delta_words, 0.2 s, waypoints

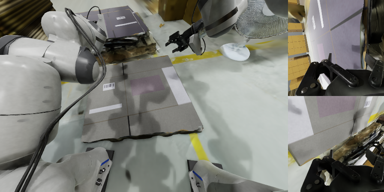R 164 341 585, -69 67 26, -72 -67 -19, 88. L -391 338 847, -4 52 85, 1 85 -53, 87. Camera 605, -4 86 50, 100 5 0

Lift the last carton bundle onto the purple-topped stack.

R near 1 tipaway 0 L right 1 up 6 near 55 tipnear 3 cw 2 tipright 1 close 1
